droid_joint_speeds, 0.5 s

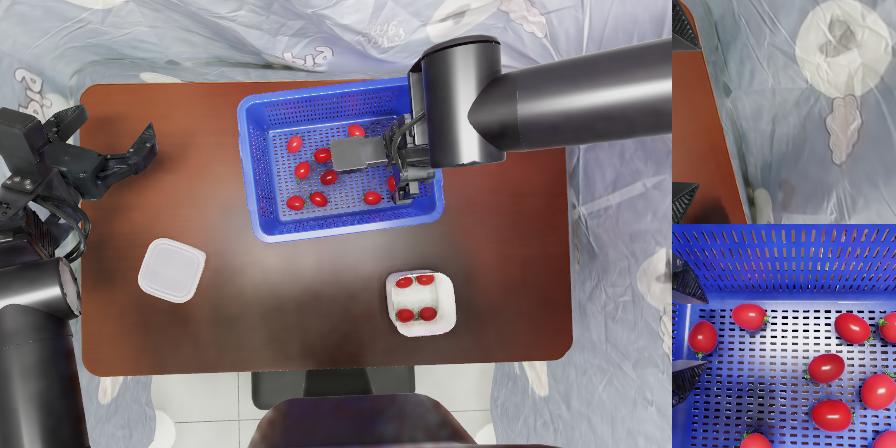R joints -68 -24 121 -94 -43 52 18, 266 -116 67, -12 -1 -99, 99 10 -12, 51. L joints 25 8 20 -104 -4 16 -35, 369 342 162, 77 -21 -60, -28 -96 -2, 103. Camera 169 23 788, 2 -3 -100, -2 -100 3

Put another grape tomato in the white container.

[0.14, 0.11, 0.04, 0.31, 0.09, -0.17, 0.04, 0.51, 0.00, 0.00, 0.00, 0.00, 0.00, 0.00, 0.00, 0.00]
